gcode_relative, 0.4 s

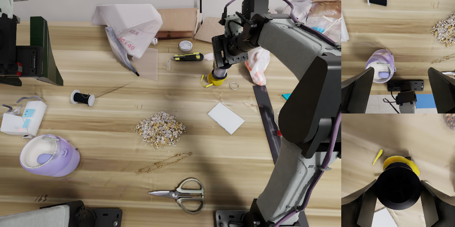R 529 -202 107, 57 19 -80, 31 -95 -1, 64. L 273 274 301, 46 -3 -89, 0 -100 3, 87. Camera 56 -3 554, 48 0 -88, 1 -100 0

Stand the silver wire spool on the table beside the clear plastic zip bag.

T1 G91 G1 X-31.1 Y100.1 Z-16.5 A-0.3 B-1.0 C19.6 S48.2
